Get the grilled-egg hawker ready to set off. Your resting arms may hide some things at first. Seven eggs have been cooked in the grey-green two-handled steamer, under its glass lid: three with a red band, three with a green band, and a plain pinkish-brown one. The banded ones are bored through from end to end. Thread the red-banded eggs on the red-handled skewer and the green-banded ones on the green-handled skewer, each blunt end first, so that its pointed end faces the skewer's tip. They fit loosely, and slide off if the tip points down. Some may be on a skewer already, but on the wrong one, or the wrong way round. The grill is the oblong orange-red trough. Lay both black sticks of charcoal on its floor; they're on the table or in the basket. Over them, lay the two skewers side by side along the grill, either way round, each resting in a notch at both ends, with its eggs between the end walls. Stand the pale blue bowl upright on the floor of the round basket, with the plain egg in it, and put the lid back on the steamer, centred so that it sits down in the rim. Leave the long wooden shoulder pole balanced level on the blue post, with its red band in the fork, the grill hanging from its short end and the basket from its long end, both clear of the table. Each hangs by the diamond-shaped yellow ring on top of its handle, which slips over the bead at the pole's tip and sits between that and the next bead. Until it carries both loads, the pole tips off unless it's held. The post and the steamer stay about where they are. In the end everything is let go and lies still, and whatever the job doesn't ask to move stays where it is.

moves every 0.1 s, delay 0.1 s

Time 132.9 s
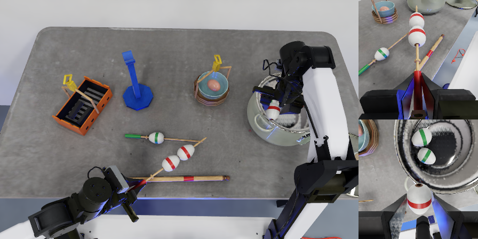C564 R573669342501600504596500471041 L477684289563562547560500420013

R493498502502486499490
R493498502502485499490
R493498502502484499490
R494498502502485499490
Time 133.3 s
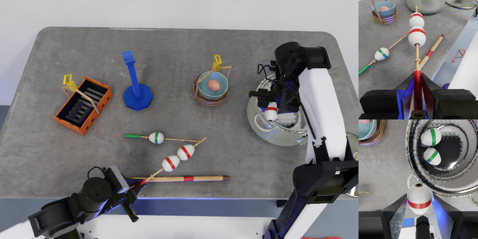C564 R570669341502600503600499491041 L477684289563562547560500420013

R497498503502491499490
R499498503502496500490
R500498503502498500490
R500498504
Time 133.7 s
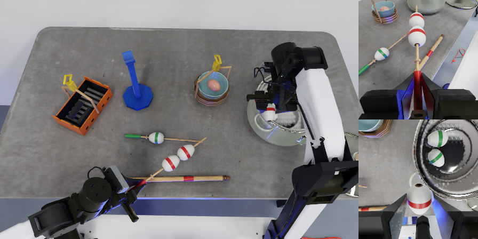C564 R569669341502600503600498498041 L477684289563562547560500420013

R500498504
R500498504
R500498504
R500498504
R500498504
R500498504
R500498503
R500498502
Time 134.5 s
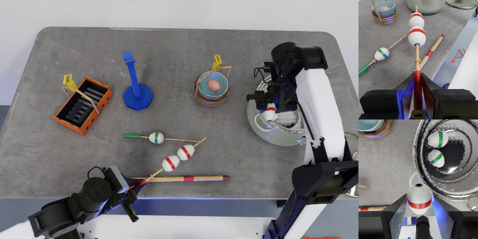C564 R569669341502600504600498499041 L477684289563562547560500420013

R500498502
hold
hold
hold
